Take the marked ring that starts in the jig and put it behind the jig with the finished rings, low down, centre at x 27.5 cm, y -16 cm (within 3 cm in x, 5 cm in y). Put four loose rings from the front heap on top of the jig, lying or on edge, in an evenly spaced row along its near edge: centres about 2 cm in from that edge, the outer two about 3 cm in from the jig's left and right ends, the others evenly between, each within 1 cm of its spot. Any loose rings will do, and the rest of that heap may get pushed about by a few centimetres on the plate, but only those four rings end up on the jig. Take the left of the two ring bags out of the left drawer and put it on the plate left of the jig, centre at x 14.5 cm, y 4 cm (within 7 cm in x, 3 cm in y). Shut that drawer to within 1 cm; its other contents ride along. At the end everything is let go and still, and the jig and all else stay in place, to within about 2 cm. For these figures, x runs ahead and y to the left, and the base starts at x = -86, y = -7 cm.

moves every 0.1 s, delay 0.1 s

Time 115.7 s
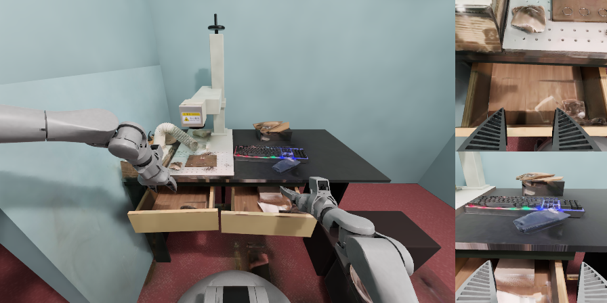C530 R574627389501541591600500499119e556606231 L433627385499591542600500502069e389505292 E500530

L500505489
L500508487501501500500
L500507487502501500500
L500508487501502500500e496500492
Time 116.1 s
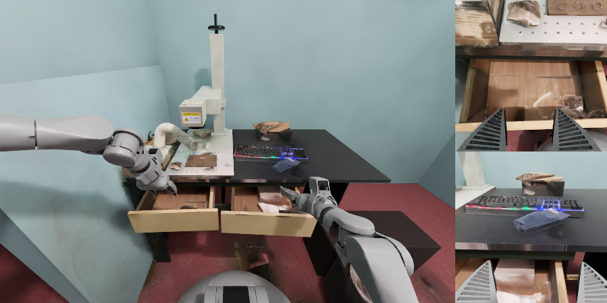C530 R574627389501541591600500499119e556606231 L434629380500590544600500500069e387506289 E500530

L501508487e497497494
L503501493502501500500
L502504490502502500500
L500507488
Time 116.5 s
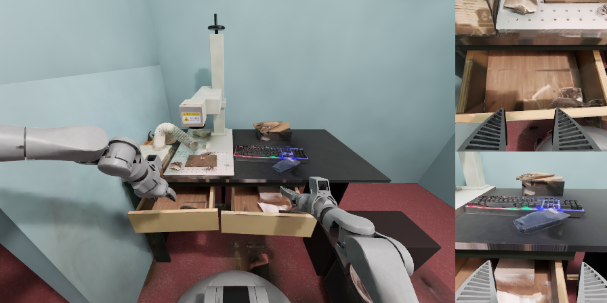C530 R574627389501541591600500499119e556606231 L434632375501589545600500497069e385507286 E500530

L501509489e498499496
L501511490501501500500e501497500
L502507497503502500500
L502507497
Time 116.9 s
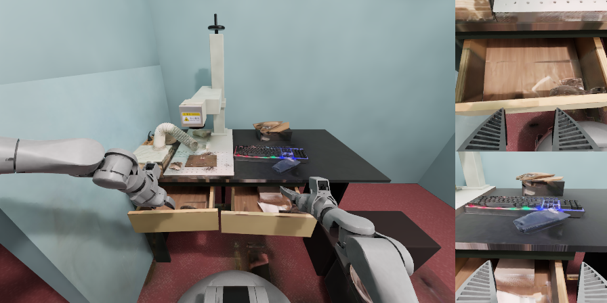C530 R574627389501541591600500499119e556606231 L434636371502589546600500496069e384509284 E500530

L502512493
L502514490500501500500
L501514489e501502502
L501512491e501500502
